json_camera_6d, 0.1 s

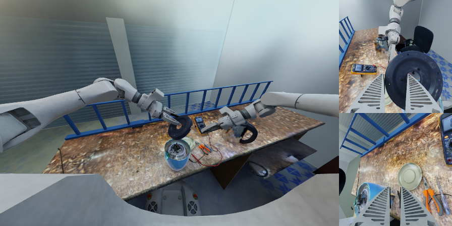R 242 126 663, -75 47 47, 65 38 65, 24. L 45 38 562, 83 46 32, -2 60 -80, 57. Base. Camera 656, 0 -84 -54
{"right": {"position": [0.242, 0.126, 0.663], "rotation": [-0.122, -0.796, 0.593, 0.654, 0.384, 0.651], "gripper": 0.024}, "left": {"position": [0.045, 0.038, 0.562], "rotation": [0.559, -0.654, -0.511, -0.021, 0.604, -0.796], "gripper": 0.057}, "base": [0.000, 0.000, 0.000]}

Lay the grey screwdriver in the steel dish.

{"right": {"position": [0.256, 0.144, 0.679], "rotation": [-0.189, -0.810, 0.555, 0.729, 0.263, 0.632], "gripper": 0.024}, "left": {"position": [0.045, 0.057, 0.564], "rotation": [0.661, -0.583, -0.473, -0.050, 0.595, -0.802], "gripper": 0.050}, "base": [0.000, 0.000, 0.000]}
